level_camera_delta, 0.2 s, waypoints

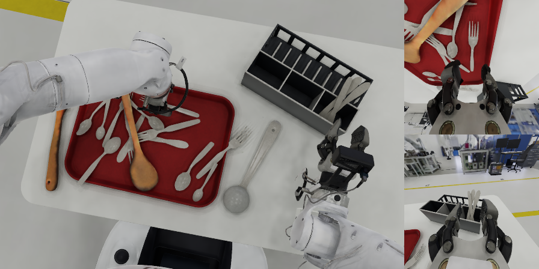R 317 799 155, 31 -2 95, 95 4 -31, 44. L -94 924 244, 4 100 -2, 29 1 96, 45. Camera 998, 0 99 17, 100 0 0

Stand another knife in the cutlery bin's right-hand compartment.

R499500500500500500501 L502494501501500499501
